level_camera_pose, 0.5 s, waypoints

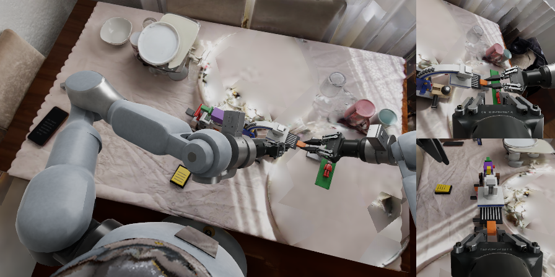R 307 817 277, -65 70 30, 44 4 89, 18. L 208 704 240, 71 65 29, 70 -60 -38, 28. Camera 1011, 0 94 35, 100 0 0
R577704319435570530544504589018 L552676310571565529570440462028

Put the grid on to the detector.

R573704321435570530544504590000 L552676310571565529570440462029
